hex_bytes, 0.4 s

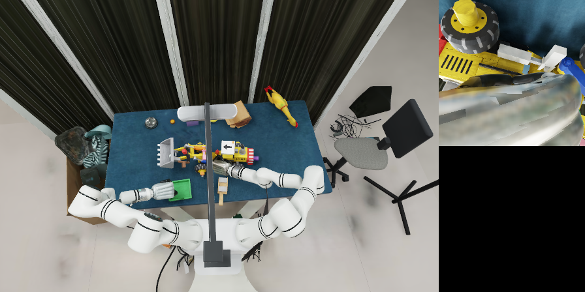R 19 1264 560, 20 70 68, -96 26 1, 0, tips -3 96 109, -19 101 142, -18 82 83, -33 77 73, -53 77 67. L -273 1307 404, -4 97 26, 99 0 14, 19, tips -5 95 133, 14 113 158, 19 77 104, 39 77 99, 54 76 80. Camera 1356, 0 89 45, 100 0 0

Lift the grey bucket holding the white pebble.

7AD806854800800800FFF8008008008008008008008008008008008008008008007FD7FE803800800800BAA800800800800800800800800800800800800800800800
